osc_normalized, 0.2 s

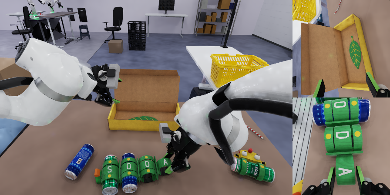R 277 -76 43, -7 50 -86, 99 14 0, 48. L 458 122 255, 54 -54 -65, -77 0 -64, 88. Camera -113 2 595, 84 1 -54, 2 -100 1

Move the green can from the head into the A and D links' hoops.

[0.005, -0.017, 0.058, 0.000, 0.000, 0.000, -0.09, -0.025, -0.058, -0.022, -0.004, 0.022, -0.025, -0.50]
